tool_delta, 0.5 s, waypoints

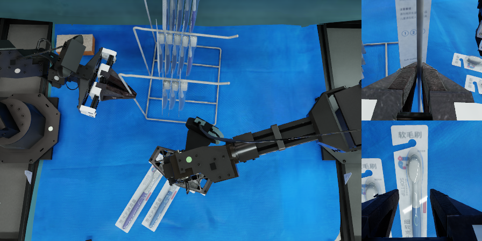R 9 711 34, 2 100 0, 86 -1 -50, 32. L -107 589 206, 93 26 -26, -26 -2 -97, 2. Camera 768, 1 97 24, 100 -1 0

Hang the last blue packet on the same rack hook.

R486501533502498500501 L500500500500500500498
